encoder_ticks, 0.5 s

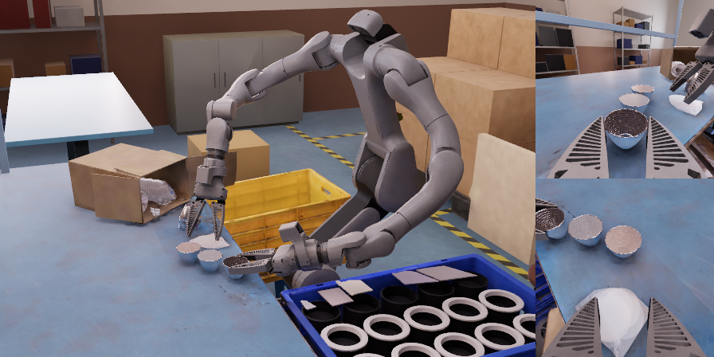R joints -12 -35 -75 -95 67 -57 -4, 555 30 31, 30 40 -87, 81 -58 1, 83. L joints 91 43 4 -81 -35 -18 -34, 517 269 42, 79 -56 -26, -57 -82 0, 71. Camera 968 1747 857, -32 -88 -34, -94 34 0
1906,1650,1194,971,2811,1397,1999,83,3081,2539,2095,1122,1646,1845,1657,71

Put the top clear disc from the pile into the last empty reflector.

1903,1650,1193,969,2808,1399,2002,84,3074,2534,2100,1136,1649,1837,1652,66
